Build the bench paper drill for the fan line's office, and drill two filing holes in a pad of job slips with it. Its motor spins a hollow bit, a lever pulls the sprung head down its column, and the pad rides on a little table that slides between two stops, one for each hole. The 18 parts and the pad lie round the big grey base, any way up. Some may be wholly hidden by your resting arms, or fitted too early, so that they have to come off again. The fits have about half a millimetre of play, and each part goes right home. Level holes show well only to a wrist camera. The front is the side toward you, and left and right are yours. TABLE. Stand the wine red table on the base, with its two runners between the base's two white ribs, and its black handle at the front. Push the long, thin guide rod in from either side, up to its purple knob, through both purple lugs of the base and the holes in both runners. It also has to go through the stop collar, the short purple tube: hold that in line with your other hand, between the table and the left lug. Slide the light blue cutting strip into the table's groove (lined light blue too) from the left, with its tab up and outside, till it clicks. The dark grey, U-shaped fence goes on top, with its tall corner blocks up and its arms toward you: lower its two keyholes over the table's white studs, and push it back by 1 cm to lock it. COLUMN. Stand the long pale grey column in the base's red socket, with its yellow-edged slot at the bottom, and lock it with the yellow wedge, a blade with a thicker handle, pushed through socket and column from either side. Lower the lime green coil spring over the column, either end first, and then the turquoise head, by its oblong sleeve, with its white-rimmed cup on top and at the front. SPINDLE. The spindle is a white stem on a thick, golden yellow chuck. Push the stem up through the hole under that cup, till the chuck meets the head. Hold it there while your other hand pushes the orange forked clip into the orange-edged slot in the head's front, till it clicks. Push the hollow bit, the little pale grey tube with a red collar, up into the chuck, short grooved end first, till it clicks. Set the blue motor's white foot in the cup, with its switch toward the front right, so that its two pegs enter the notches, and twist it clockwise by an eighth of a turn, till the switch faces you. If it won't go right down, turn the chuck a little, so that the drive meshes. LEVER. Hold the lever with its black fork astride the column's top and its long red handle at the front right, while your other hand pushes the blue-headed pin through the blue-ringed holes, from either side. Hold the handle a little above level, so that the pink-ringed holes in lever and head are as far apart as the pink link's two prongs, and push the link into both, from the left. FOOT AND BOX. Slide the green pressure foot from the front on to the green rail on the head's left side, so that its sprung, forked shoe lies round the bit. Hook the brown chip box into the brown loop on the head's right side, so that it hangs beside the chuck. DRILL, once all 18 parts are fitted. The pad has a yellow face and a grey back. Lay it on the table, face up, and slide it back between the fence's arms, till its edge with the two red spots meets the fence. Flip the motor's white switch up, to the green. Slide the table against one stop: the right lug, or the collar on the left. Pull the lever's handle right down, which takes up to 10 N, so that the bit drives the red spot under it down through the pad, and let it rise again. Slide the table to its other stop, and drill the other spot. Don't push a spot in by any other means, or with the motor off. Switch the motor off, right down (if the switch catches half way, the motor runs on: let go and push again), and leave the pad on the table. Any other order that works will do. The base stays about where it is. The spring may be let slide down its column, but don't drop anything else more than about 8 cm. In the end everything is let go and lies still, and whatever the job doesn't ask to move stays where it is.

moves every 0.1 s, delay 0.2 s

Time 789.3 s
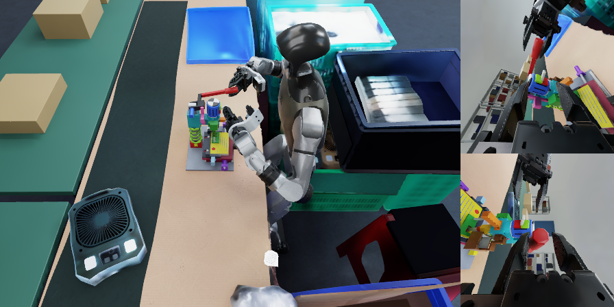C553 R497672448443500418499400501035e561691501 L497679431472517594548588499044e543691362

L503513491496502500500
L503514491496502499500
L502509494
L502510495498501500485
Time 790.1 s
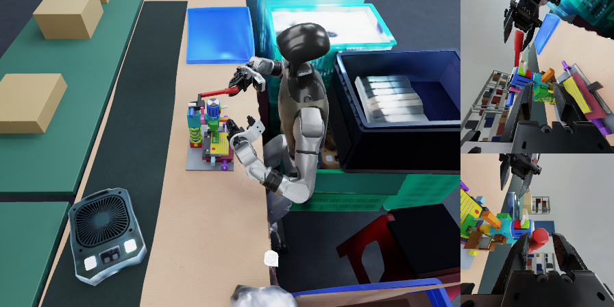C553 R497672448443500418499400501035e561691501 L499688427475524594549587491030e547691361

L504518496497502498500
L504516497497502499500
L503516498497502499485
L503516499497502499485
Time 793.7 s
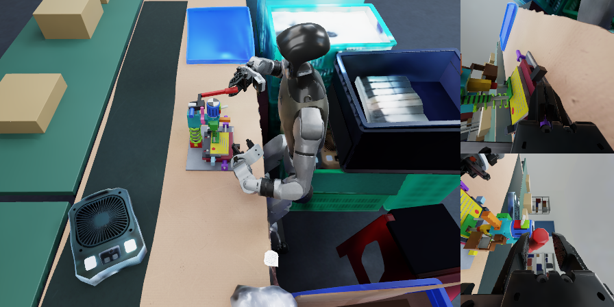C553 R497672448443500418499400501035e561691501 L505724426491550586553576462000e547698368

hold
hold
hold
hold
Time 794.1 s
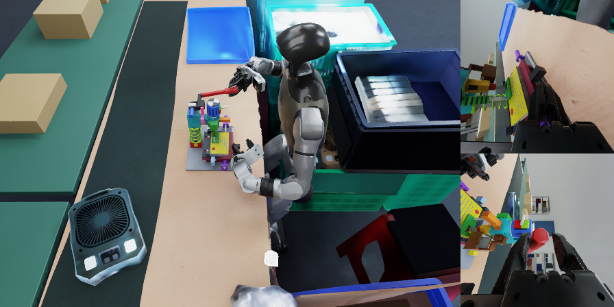C553 R497672448443500418499400501035e561691501 L505725426491550586553575462000e546698368

hold
hold
hold
hold
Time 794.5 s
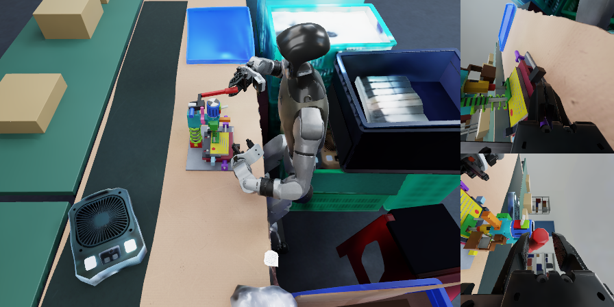C553 R497672448443500418499400501035e561691501 L505725427492550586553575461000e546698368

hold
hold
hold
hold
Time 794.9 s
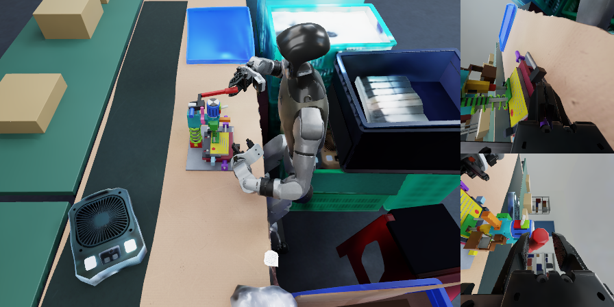C553 R497672448443500418499400501035e561691501 L505725427492550586554575462000e546698368

hold
hold
hold
hold
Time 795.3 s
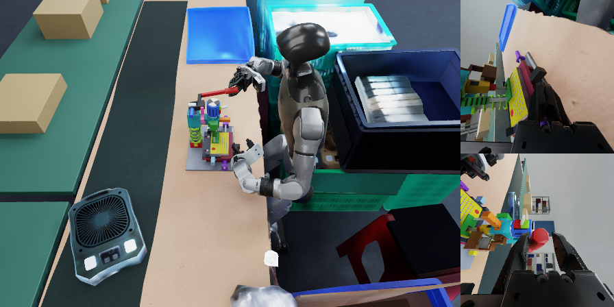C553 R497672448443500418499400501035e561691501 L505724427492550586554575462000e546698368

hold
hold
hold
hold
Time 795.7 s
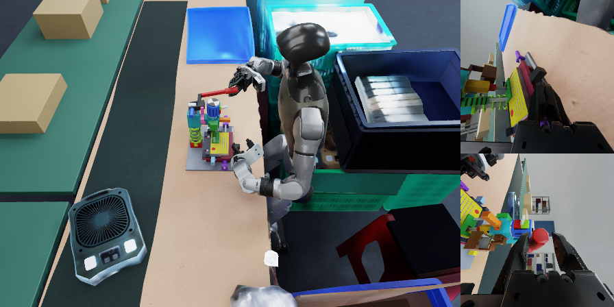C553 R497672448443500418499400501035e561691501 L505724427492550586554575462000e546698368

hold
hold
hold
hold
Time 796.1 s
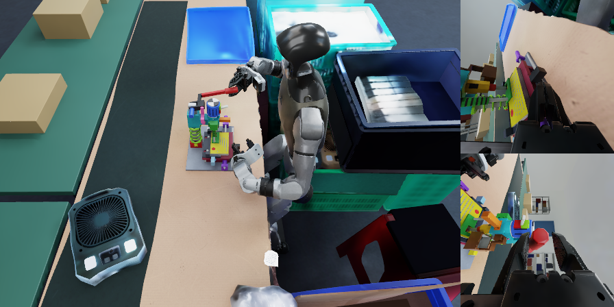C553 R497672448443500418499400501035e561691501 L505724427492550586554575462000e546698368

hold
hold
L499500503
L499500506
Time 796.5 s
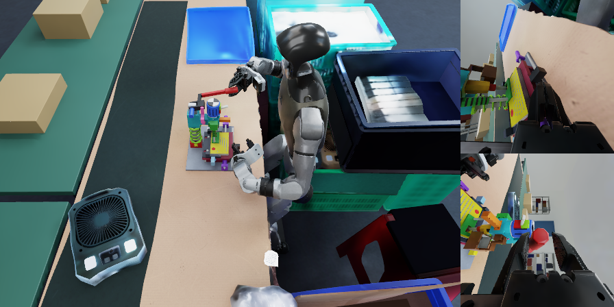C553 R497672448443500418499400501035e561691501 L505724427492550586554575462000e546698369

L499501508
L500502508
L500502511
L500502514
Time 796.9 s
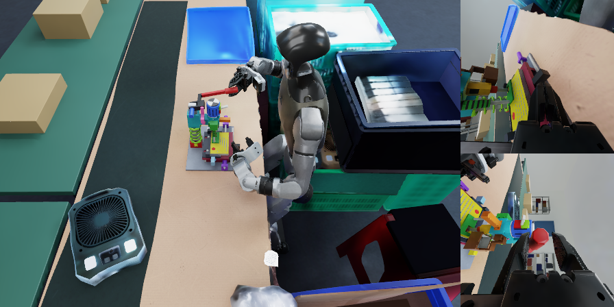C553 R497672448443500418499400501035e561691501 L505724429492549587554576463000e546699370

L500501511
L501502510
L501502512
L501501511
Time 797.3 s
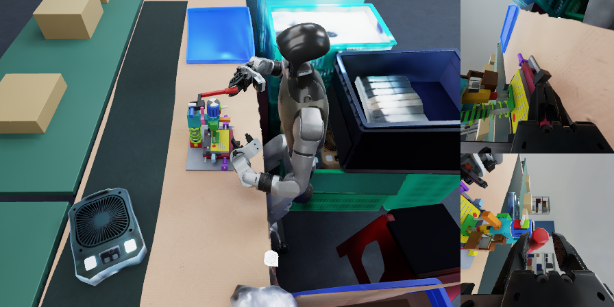C553 R497672448443500418499400501035e561691501 L504724433491549587554575463000e545700372

L501502511
L501502513
L501501511
L501501510
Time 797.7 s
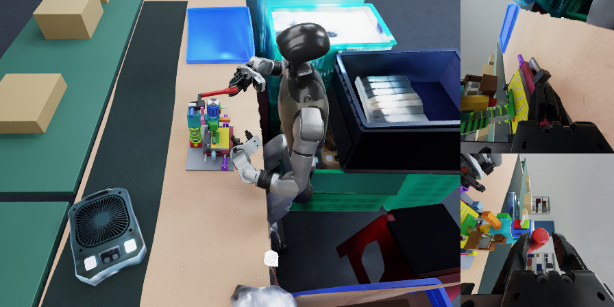C553 R497672448443500418499400501035e561691501 L505724438491549587554575463000e545701374

L501502511
L501502511
L501501511
L501501511
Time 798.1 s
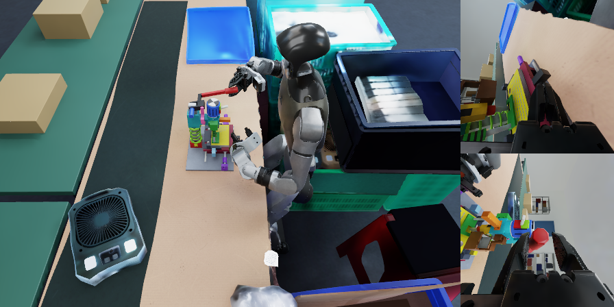C553 R497672448443500418499400501035e561691501 L504724441491549586555575463000e545702376

L501501511
L501501508
L502500507501501501500
L502499507
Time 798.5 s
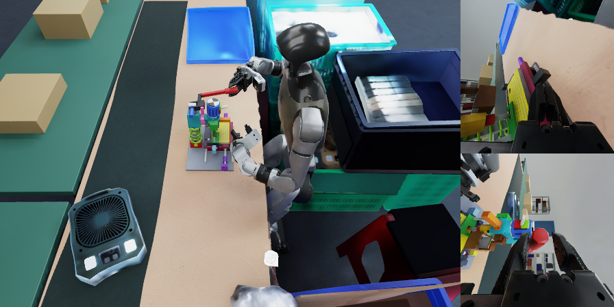C553 R497672448443500418499400501035e561691501 L504725444491550586555575462000e544703378

L502499507
L502499505
L502499505
L502499504
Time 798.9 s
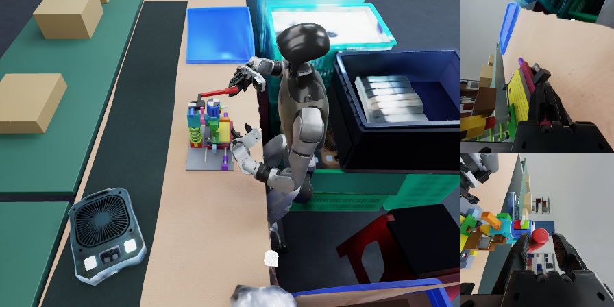C553 R497672448443500418499400501035e561691501 L504725445491550586555575462000e544703379

L503499504
L502499502
L502498499
L502498497
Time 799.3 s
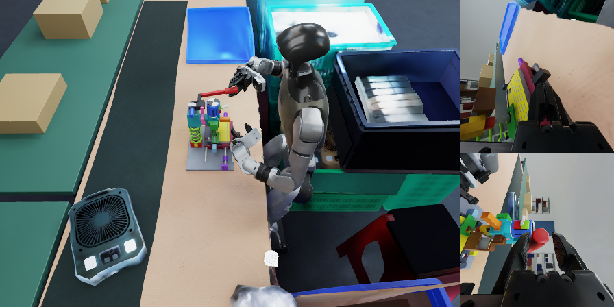C553 R497672448443500418499400501035e561691501 L504725445491550586554575462000e544703379

L502499495
L501498494
L500498494
L499500492
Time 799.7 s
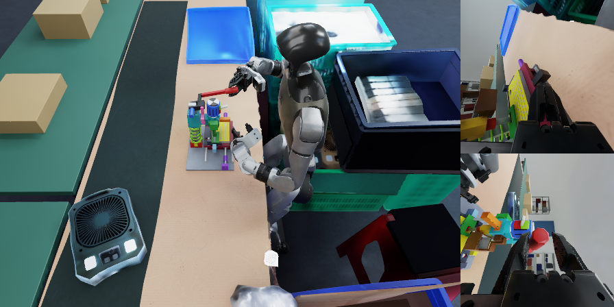C553 R497672448443500418499400501035e561691501 L505724445492548587553576462000e544703379

L499501492499499500500
L499501491
L499501491
L500501491
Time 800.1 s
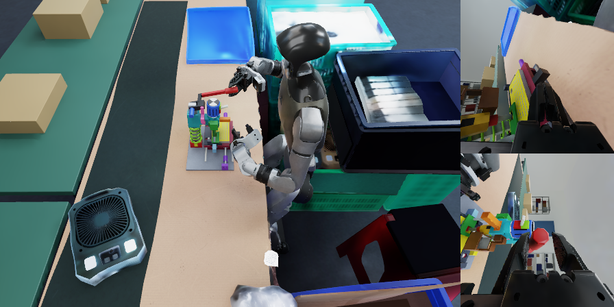C553 R497672448443500418499400501035e561691501 L505724444492549587553576462000e544703378

L500501492
L499501494
L499501496
L499501496
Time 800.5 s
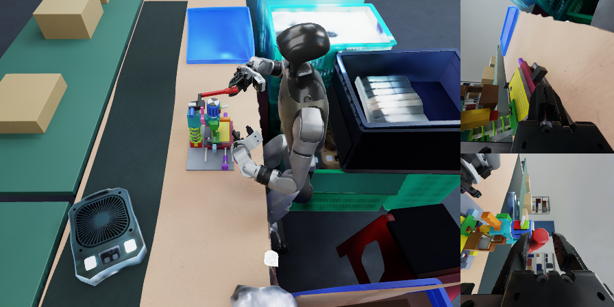C553 R497672448443500418499400501035e561691501 L505724442492549587552576462000e545702376

L499501496
L499501496
L499501497
hold
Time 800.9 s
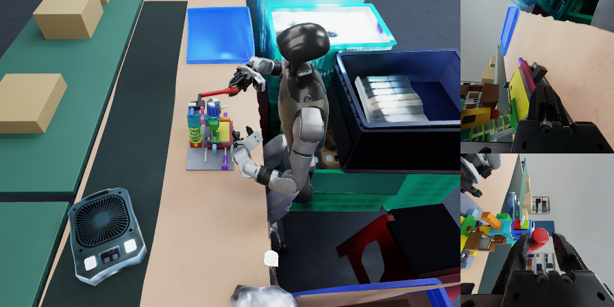C553 R497672448443500418499400501035e561691501 L505724441491549587553576462000e545702376

hold
hold
hold
hold
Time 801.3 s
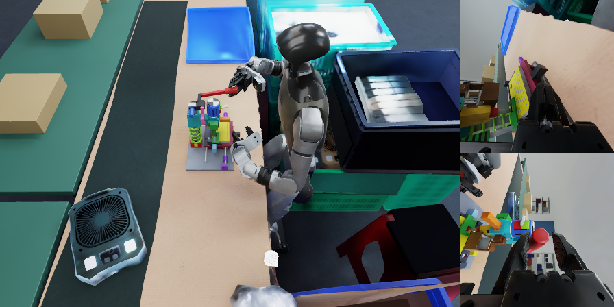C553 R497672448443500418499400501035e561691501 L505724441491549587553576463000e545702376

hold
hold
hold
hold
